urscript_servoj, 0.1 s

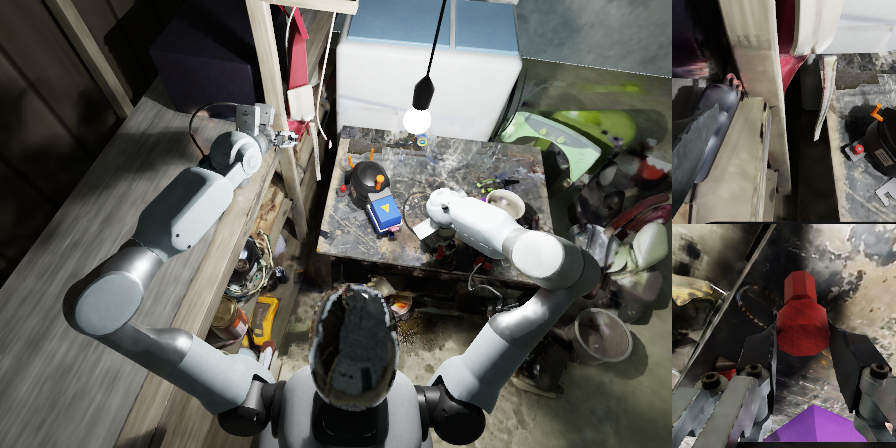R joints -99 -62 50 97 35 -6 -56, 497 -305 65, 9 -21 -97, 89 46 -2, 29. L joints 79 54 -67 -91 -152 34 -25, 658 211 433, 81 -11 -57, -15 -99 -3, 92. Camera -97 19 1188, 52 2 -85, 3 -100 -1
servoj([-1.7306, -1.0874, 0.8727, 1.6909, 0.6083, -0.1059, -0.9779]) # right
rq_move(176) # right
servoj([1.3807, 0.9415, -1.1677, -1.5816, -2.6498, 0.5856, -0.4432]) # left
rq_move(0) # left

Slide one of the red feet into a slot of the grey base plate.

servoj([-1.7746, -0.9193, 0.8930, 1.4717, 0.8051, 0.0897, -1.1209]) # right
rq_move(215) # right
